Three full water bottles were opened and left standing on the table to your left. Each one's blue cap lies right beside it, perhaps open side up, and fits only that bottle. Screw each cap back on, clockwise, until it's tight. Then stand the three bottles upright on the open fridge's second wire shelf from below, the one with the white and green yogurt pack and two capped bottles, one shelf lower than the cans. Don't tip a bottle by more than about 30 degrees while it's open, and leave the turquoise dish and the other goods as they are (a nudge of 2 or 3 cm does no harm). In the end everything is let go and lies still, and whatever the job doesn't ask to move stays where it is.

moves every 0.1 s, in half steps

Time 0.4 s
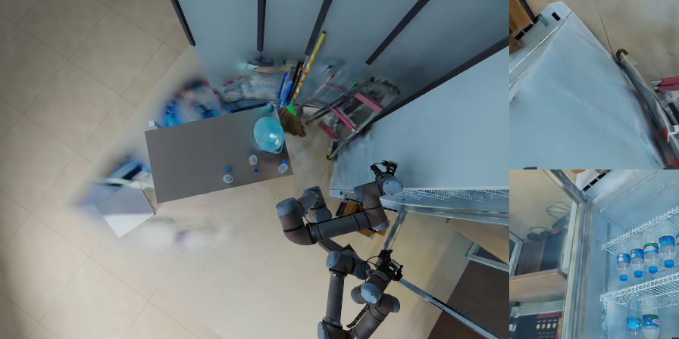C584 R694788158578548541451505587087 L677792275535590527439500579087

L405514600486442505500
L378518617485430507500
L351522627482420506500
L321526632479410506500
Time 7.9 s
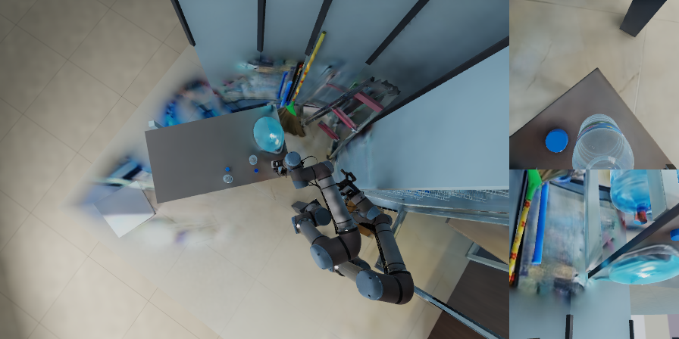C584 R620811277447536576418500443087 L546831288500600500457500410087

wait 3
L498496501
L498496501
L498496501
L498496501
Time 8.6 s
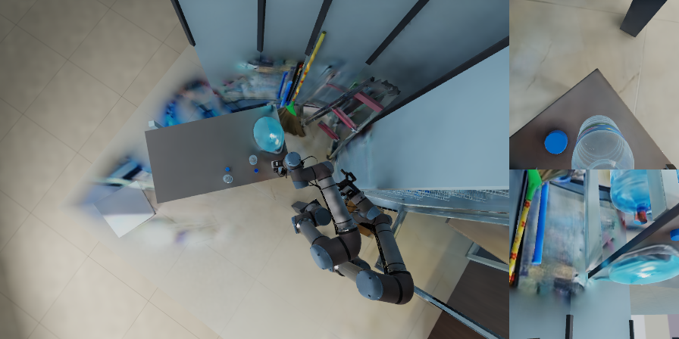C584 R620811276447536576418500443087 L546831288500600500458500409087

hold
hold
hold
hold
L502502499500500500460
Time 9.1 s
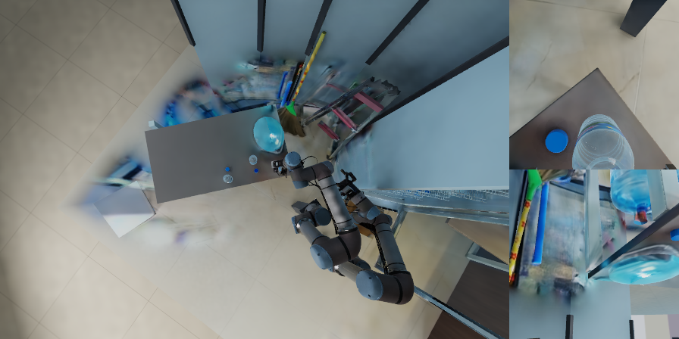C584 R620811276447536576418500443087 L546831288500600500458500409087

L502502499500500500460
L502502499500500500460
hold
L502502499500500500460
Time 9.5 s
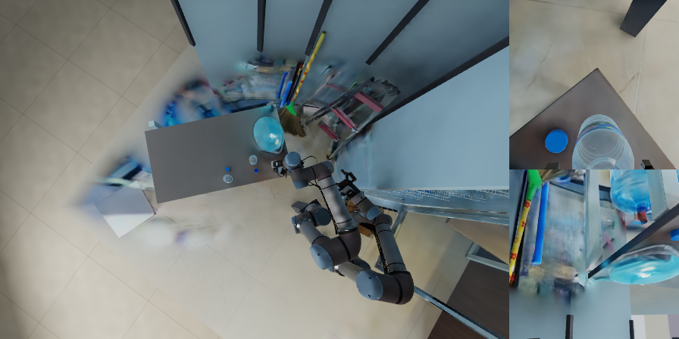C584 R620811276447536576418500443087 L546831288500600500458500409053

L500502500500500500460
L500500500500500500460
L500500500500500500460
L500500500500500500461
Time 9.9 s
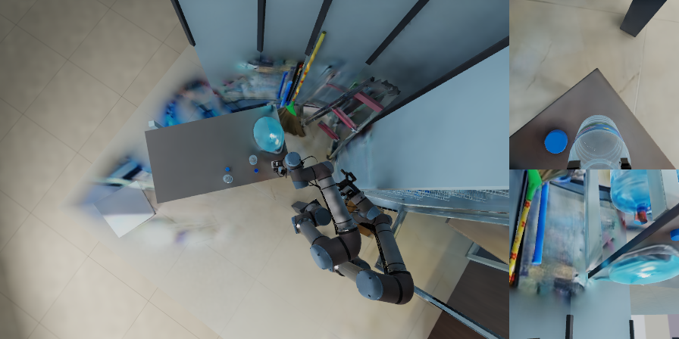C584 R620811276447536576418500443087 L546831288500600500458500409029

L500500500500500500470
L509460498500500500471
L516418498500500500471
L516418498
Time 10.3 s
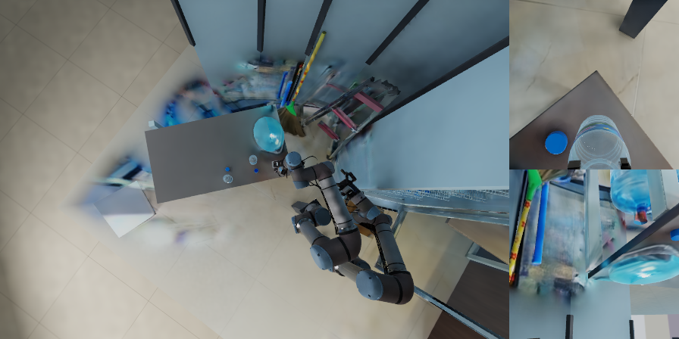C584 R620811276447536576418500443087 L547828288500600500458500409029

L513432500
L507456500
L503476500
L501486502
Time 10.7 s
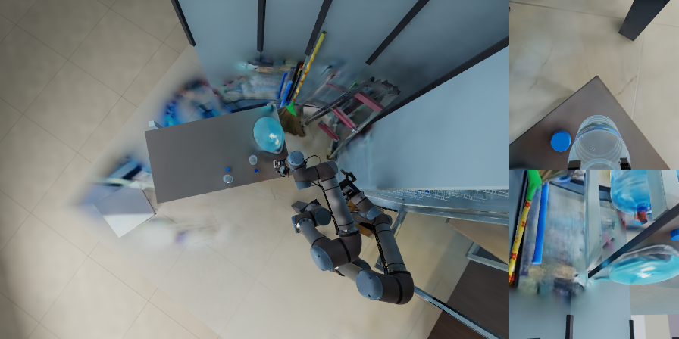C584 R620811276447536576418500443087 L548822287500600500458500409029

L501492502
L500496503
hold
hold
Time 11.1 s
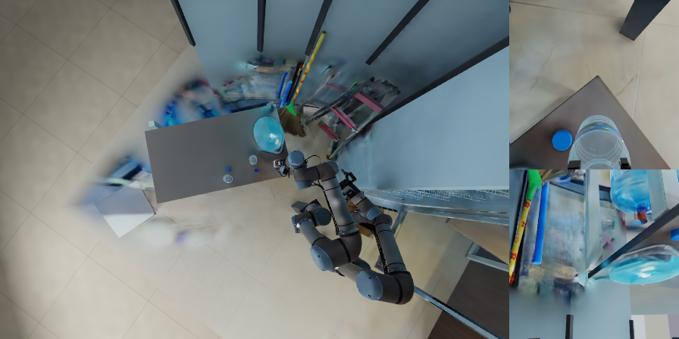C584 R620811276447536576418500443087 L548821288500600500458500409029

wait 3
L510498503500504500490
L536490510500514500490
L577478519500530500490
L625462525500548500490
L671446525500566500490
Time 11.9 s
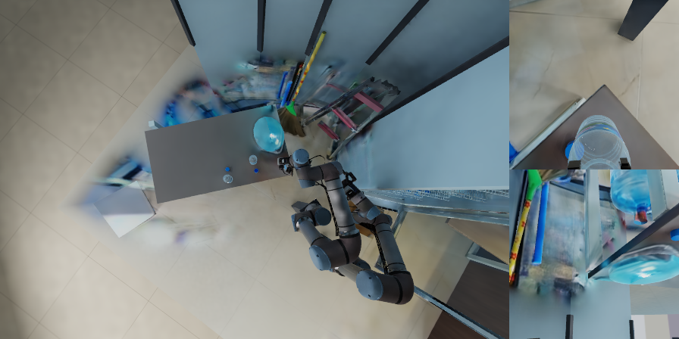C584 R620811276447536576418500443087 L556818290500600500448500414029

L707434517500582500490
L735426501500594500490
L748422479500604500490
L692440474500582500490
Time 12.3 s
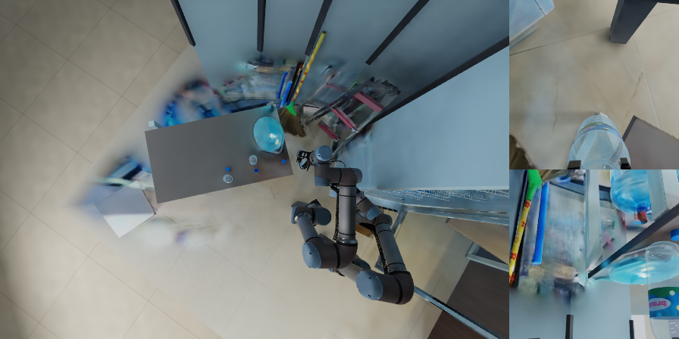C584 R620811276447536576418500443087 L583810292500600500421500439029

L687440455500586500490
L675442436500586500490
L673442420500592500490
L662444409500592500490
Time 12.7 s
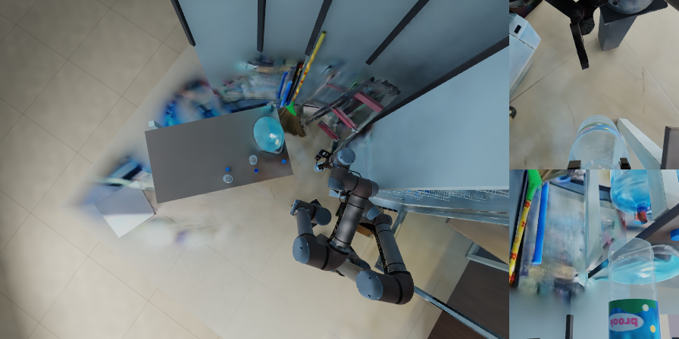C584 R620811276447536576418500443087 L605803285500600500404500471029

L638450407500586500490
L607460416501574502490
L574470433501556502490
L546480455501536502490
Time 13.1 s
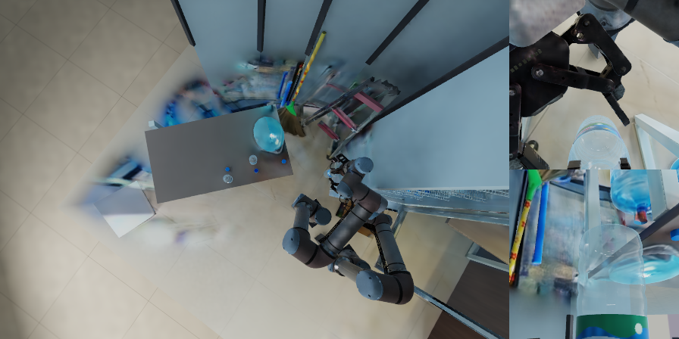C584 R620811276447536576418500443087 L619798275500600500400500502029

L525488473500520500490
L512494486500510500490
L504496492
L502498496
